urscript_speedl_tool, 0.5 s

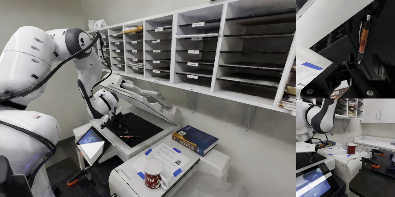R -141 552 865, 51 86 -1, -2 2 100, 35. Camera 616, 0 34 94, 100 1 0

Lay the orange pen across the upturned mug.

speedl(in_tool([0.001, -0.002, 0.031, 0.00, 0.00, 0.01]), a=5)
rq_move(153)
